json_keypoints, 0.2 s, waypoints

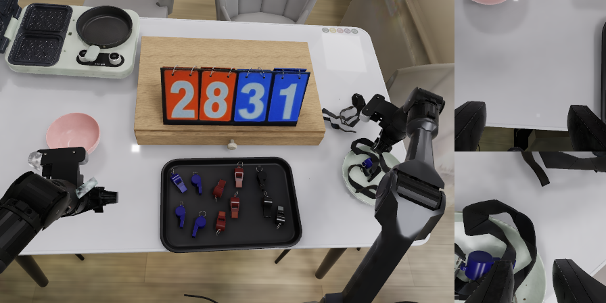R 443 -533 70, 17 -8 -98, 71 -68 18, 28. L 253 195 197, 39 0 -92, -2 -100 -1, 59. Camera -9 -8 869, 47 -11 -88, -6 -99 10
{"right": {"points": [422.8, -522.9, 188.3, 425.8, -516.4, 66.1, 460.1, -549.3, 74.8]}, "left": {"points": [205.6, 194.5, 307.9, 251.8, 155.1, 197.1, 253.2, 234.1, 197.8]}}

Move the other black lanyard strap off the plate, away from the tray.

{"right": {"points": [426.4, -520.9, 172.3, 428.9, -515.6, 50.1, 463.4, -547.9, 58.8]}, "left": {"points": [205.5, 194.4, 308.1, 251.7, 154.7, 197.3, 253.1, 234.3, 198.0]}}
